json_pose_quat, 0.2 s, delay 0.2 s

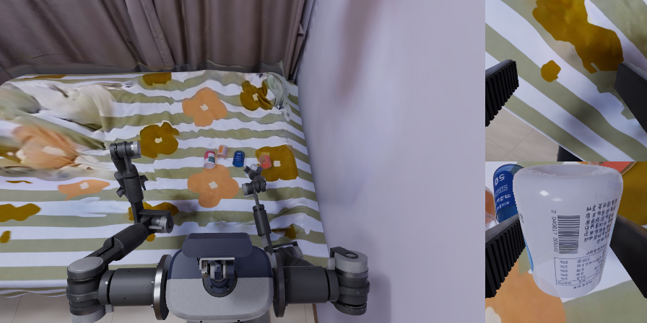R 675 -146 96, 66 7 -75, -38 -83 -41, 61. L 458 424 262, -6 3 -100, 65 -76 -6, 74. Camera -135 -39 1487, 53 -3 -84, -2 -100 3
{"right": {"position": [0.675, -0.146, 0.096], "rotation": [0.132, -0.899, 0.259, -0.329], "gripper": 0.061}, "left": {"position": [0.458, 0.424, 0.262], "rotation": [0.024, -0.938, -0.344, 0.022], "gripper": 0.074}}

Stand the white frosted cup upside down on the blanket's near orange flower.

{"right": {"position": [0.674, -0.146, 0.097], "rotation": [0.124, -0.897, 0.226, -0.359], "gripper": 0.057}}
